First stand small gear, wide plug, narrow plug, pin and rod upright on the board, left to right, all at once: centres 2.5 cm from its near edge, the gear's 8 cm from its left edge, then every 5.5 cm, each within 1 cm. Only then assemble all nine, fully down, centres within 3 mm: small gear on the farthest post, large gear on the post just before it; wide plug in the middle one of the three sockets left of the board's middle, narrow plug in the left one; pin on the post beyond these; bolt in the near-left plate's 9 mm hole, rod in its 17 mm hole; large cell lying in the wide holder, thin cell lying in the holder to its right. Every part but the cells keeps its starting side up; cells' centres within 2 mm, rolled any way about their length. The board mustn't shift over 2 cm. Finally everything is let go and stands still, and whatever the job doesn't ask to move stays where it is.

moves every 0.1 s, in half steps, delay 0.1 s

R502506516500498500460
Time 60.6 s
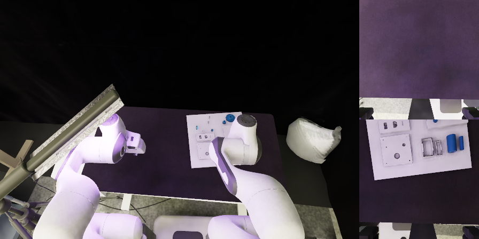C556 R553733354498600497600502493079e549643242 L429729358498600500600502493079e424644243

R505510534500498500460
R508520561500496500470
R513530585500494500492
R512534581498494500510
R515540591
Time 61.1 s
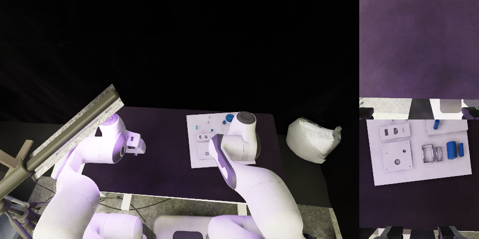C556 R554734361498600499600502494033e549641249 L429729358498600500600502493078e424644243

R518544597
R519544605498494498500
R516536583
R517540585
R519540589
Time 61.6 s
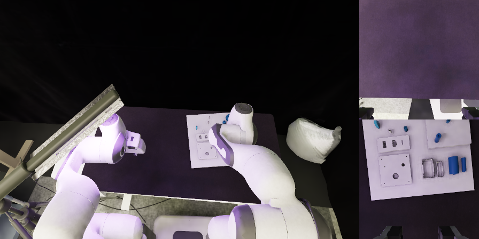C556 R555739375498600499600502495033e550637268 L429729358498600500600502493078e424644243

R522542598
R520536580
R521542584500494498500
R519544589500494498500
R520548599500494498500
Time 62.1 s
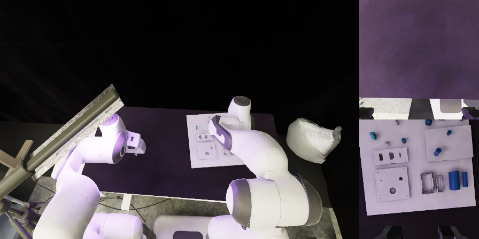C556 R557744388498600499600502496033e551638283 L429729358498600500600502493078e424644243

R518540579
R519546585
R519548589500494498500
R520552599500494498500
R518544579
